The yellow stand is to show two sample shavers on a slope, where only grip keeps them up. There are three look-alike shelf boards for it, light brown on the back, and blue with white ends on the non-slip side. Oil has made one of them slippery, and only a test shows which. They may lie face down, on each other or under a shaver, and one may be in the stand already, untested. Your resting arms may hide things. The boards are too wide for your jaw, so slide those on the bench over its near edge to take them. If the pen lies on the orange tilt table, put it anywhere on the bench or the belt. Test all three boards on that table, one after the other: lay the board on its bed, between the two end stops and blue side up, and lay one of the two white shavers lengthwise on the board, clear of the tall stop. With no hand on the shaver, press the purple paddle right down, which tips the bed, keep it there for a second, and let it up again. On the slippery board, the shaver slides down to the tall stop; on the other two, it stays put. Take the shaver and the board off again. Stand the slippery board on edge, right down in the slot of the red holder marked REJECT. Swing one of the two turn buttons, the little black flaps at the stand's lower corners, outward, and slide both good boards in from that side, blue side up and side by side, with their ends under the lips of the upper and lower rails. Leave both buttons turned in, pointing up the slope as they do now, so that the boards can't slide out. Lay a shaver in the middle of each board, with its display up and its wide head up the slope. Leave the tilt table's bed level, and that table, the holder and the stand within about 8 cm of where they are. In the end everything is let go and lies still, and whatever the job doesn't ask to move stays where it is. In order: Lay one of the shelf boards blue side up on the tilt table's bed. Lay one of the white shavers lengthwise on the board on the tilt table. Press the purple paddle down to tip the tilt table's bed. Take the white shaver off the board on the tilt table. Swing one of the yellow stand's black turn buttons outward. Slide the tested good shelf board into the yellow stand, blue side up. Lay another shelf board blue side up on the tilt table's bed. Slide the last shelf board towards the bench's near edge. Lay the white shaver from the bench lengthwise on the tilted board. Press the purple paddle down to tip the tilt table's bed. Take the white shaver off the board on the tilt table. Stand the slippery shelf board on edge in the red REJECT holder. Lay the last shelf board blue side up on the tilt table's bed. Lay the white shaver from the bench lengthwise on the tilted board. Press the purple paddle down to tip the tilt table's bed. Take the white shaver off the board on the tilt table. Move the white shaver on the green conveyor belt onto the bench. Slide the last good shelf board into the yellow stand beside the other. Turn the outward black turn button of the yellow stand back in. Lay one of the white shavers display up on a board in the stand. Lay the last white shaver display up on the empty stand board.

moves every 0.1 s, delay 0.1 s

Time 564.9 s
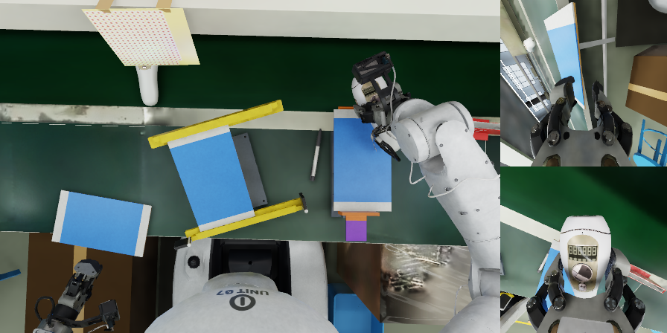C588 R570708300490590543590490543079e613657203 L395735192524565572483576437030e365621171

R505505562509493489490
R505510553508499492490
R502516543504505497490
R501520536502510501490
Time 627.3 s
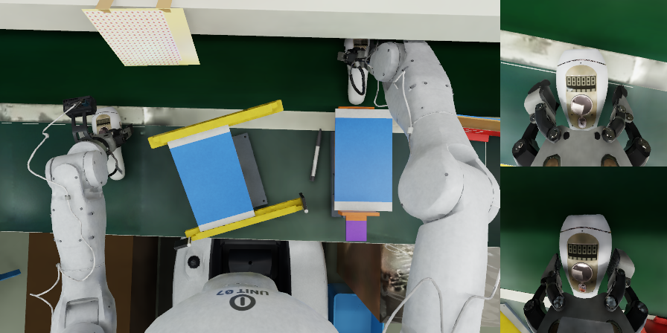C588 R569742332487591538599514499091e574636244 L405740281490588547599502517103e415684174

hold
Re511508495
Re521516490
R495500501500502504500e522523487
R496499501500502504500e517527486
R509501499499504501500e516533483
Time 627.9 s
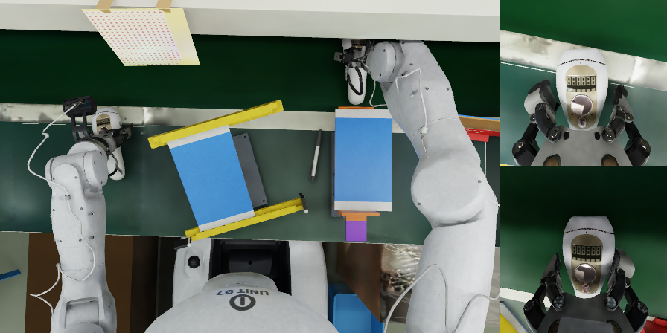C588 R566741333486591538599514504091e579640242 L405740281490588547599502517103e415684174

R515501499499506500500e513537480
R517500500500506500500e506541479
R521500500500507500500e500545478
R527500500500508500500e495543479
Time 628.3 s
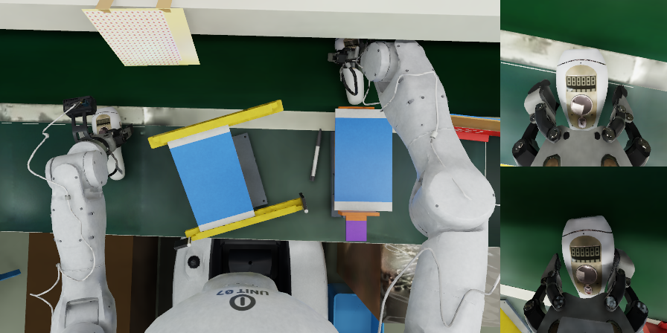C588 R562742332484591537599515507091e580648239 L405740281490588547599502517103e415684174

R531501500499509499500e496535482
R533502499499510499500e497528485
R534504496498510499500e499521488
R533506494498509499500e502514491
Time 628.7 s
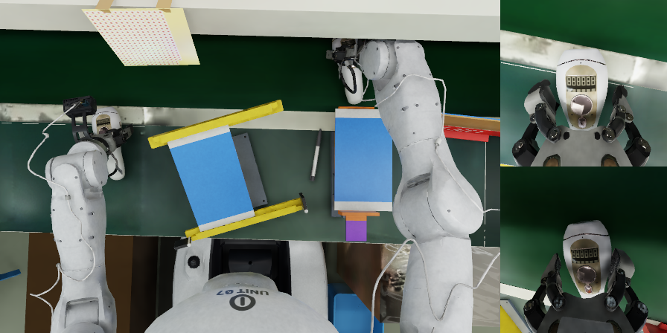C588 R562740334484591539599515507091e579654236 L405740281490588547599502517103e415684174

R526505495498508500500
R523503497499506499500
R523502498499505498500
R524502498499505497500
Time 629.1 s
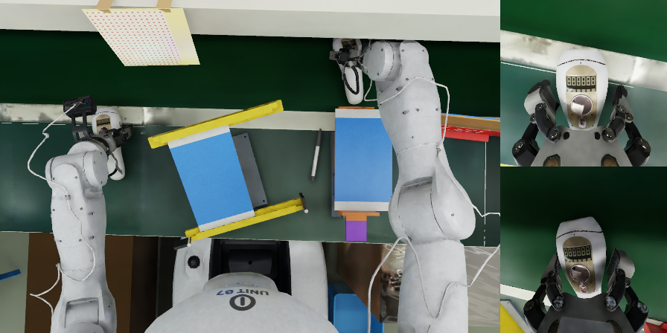C588 R563741333483591538599516504091e578657234 L405740281490588547599502517103e415684174

R525502497499506497500
R524502498499506498500
R517503497499503499500
R511502498
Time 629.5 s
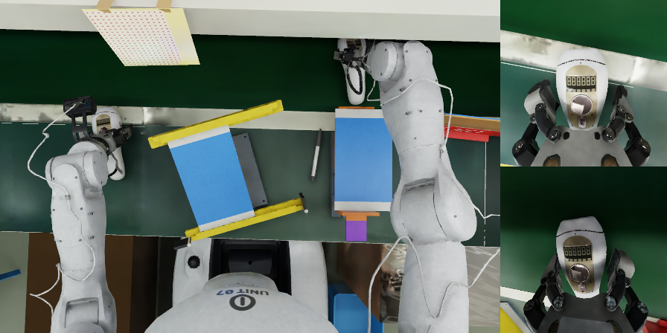C588 R567741333486591539599515501091e579657234 L405740281490588547599502517103e415684174

R506501499
R504500500
R503500500
hold
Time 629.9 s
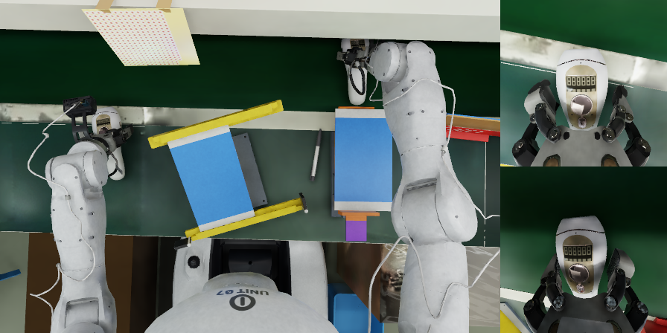C588 R569742332486591538599515500091e580658233 L405740281490588547599502517103e415684174

hold
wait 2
R501484497 L500485496
R502468493 L501469492
R501461493 L500458491502500500500
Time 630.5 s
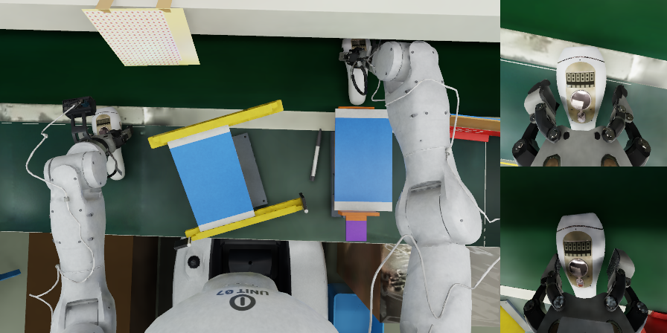C588 R570738331487592537599514499091e583658232 L405737279491588546599502517103e415683173

R499463492 L500458489502500499500
R499468485503499504500 L497459481504499492500
R499472478505499508500 L493460475506498485500e486491470
R502470460507499515460 L487463465507496481500e487488460
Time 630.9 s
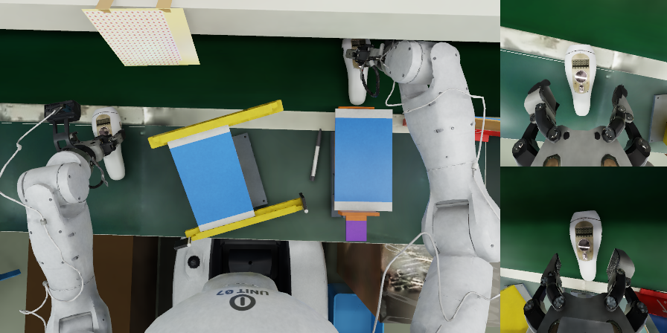C588 R570723327483590540598518500091e596658223 L407720273499587549598491517103e413682168

R502463448509499521460 L485464461508495479500
R508463440509499525460 L484468454509494475460
R508467436509497528470 L483471451510494472460e510485451
R514476439507498527482 L483476454508494474460e504481455
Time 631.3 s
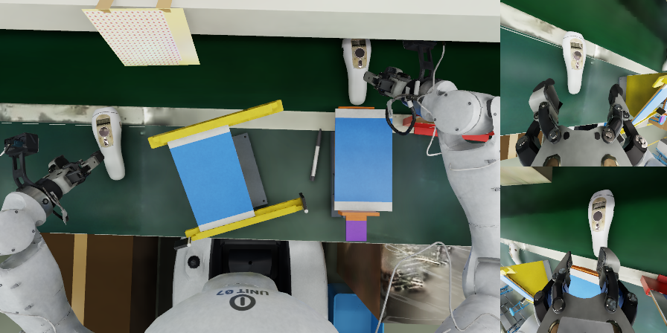C588 R570707307454573551587550506043e614658199 L404705258527575560587454518081e414679152

R518484442504499526492 L483481458506494478460
R524493447502501525500 L493481467507495478470
R529500451501504523500 L499481474507495478484e508487475
R534510453500508524500 L508480483507495478500e505485476
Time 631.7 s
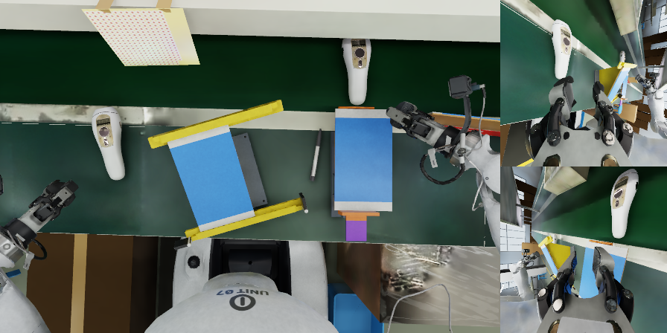C588 R576698286430544556561578514030e624649174 L402695244547553570563424515032e418674140

R538515454499511525500 L514482486506496478500
R534522457499513524500 L524480495507496476500
R528524461500513522500 L530479501508496475500e520495487
R517526462500512520500 L534478505508496476500e517492485
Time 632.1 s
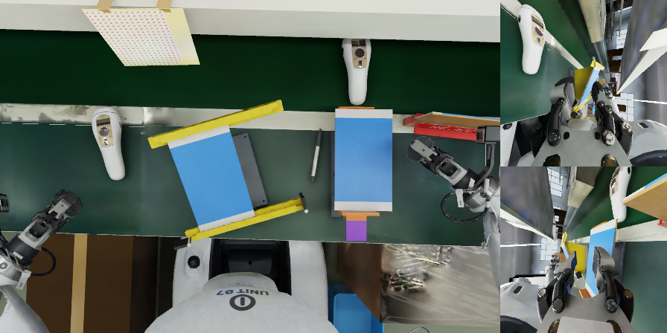C588 R589702269428518567532594509030e620652159 L409685240556527578533406509029e424671134

R510527463499511519500 L534482504506497478500
R500529468497508516500 L528485504506498483500
R495532473495505513500 L520488504505498487500e510495493
R493527482495503510500e480520494 L510493503503499494500e496491490
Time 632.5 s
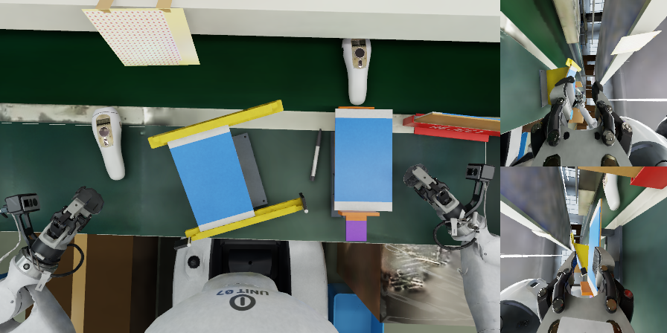C588 R592712256434503575509599504030e612660151 L421678242557503582504400501029e431670131

R493524488495502508500e482519497 L505500499
R496512495498501504500
R499503499
hold
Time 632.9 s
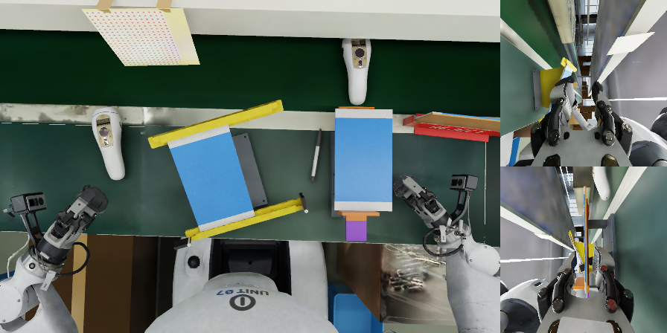C588 R590719251435501576501600499030e607666149 L423677242557500582501400500029e431668129

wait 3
R492500509
R484501517500501501500
R478500523
R477500523
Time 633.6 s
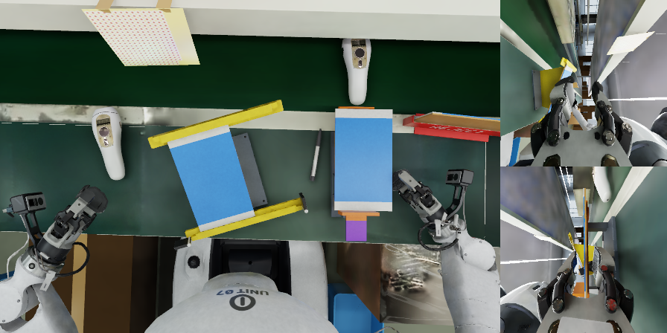C588 R586720256436501577501600499030e606667151 L423677242557500582501400499029e430668128

R480499521501501501500
R483499517e491510505
R490500509500500501470
R497499504500500501470
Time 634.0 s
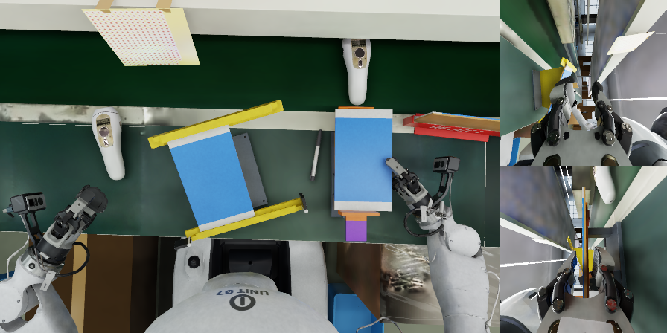C588 R579720263437501577500600499024e604671153 L423677242557500582501400499029e430668128

R499500501500500500482
R499500500500500500494
R499500500500500500494
R499500500500500500494
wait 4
R499487501
R499473503499500501494
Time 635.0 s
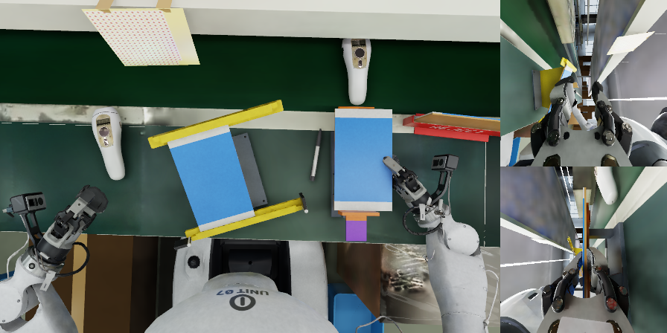C588 R579719264437500577500600499006e604671153 L423677242557500582501400499029e430668128

R493461502499499503494
R486456499498497504494 Le491493494
R472453496497495505494 Le489492493
R463451497497495505494 L501502499
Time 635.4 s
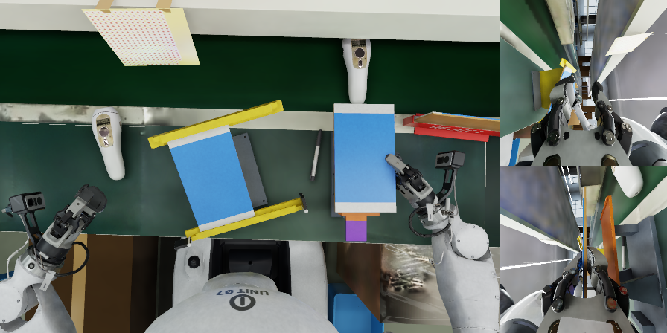C588 R574704264435500576495600496007e607665148 L423677243557500582501400499029e429667128

R451455495497493506494
R444459495497492505494
R439467495498492504494e496504499
R434472495499491503494e494511505 Le492494495
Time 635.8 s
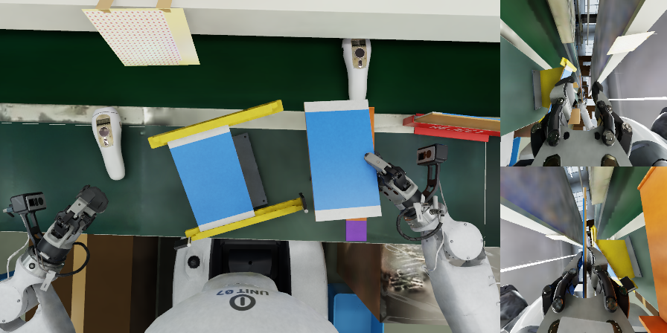C588 R554688263429499570488599490007e609661145 L423677242557500582502400499029e428667127

R432478497499492503494 Le492494495
R429481497500491501494
R427486496502491500494
R427488497503491500494
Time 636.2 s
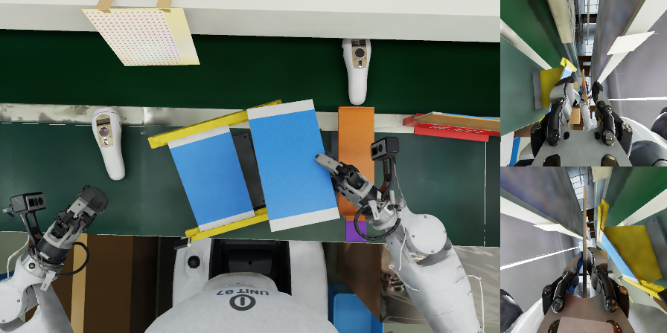C588 R526681261421500562488598486007e606667150 L423677242557500582502400499029e426665126

R427491497503492499494
R426492497504492499494e468533528
R426492497505493499494e463532529
R427494498505494498494
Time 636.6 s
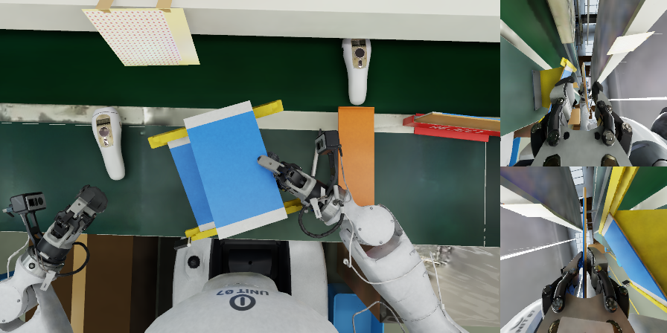C588 R497680260415500553493599489007e596679161 L423677243557500582502400499029e426665126

R428495497505494498494 Le495496497
R429496498505494498494 Le495496497
R438497498504495498494
R447496498504496498494
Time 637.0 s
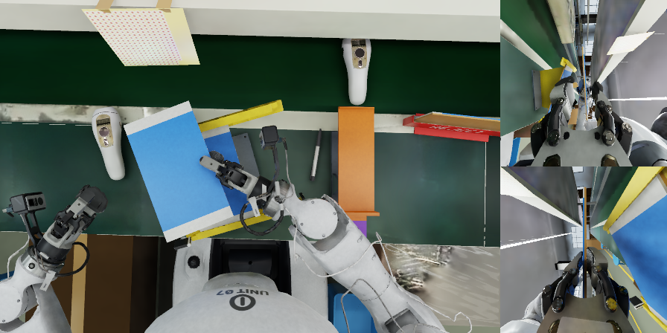C588 R469679259411500546498600495007e581688172 L423677243557500582501400499029e425664125

R461498499503497498494
R471499500502498499494
R485500501
R494500500
